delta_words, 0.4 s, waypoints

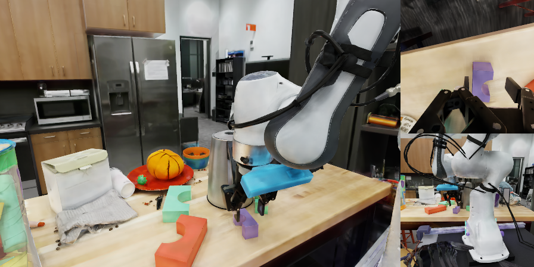R 114 342 503, 2 99 16, -96 6 -26, 62. Camera 408, -1 26 97, 100 2 0

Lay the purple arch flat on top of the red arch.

R right 5 down 43 away 3 tipnear 1 tipright 1 open 1
